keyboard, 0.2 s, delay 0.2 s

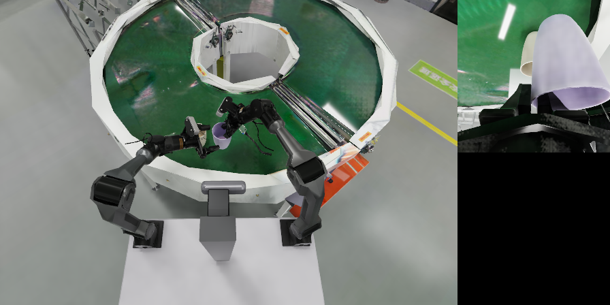R -1 794 565, -57 79 24, -38 0 -92, 5. L -58 811 513, 87 32 38, -39 -3 92, 85. Camera 1021, 1 88 48, 100 -1 0

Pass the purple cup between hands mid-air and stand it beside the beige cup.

R> x5 L> d7 f3 w3
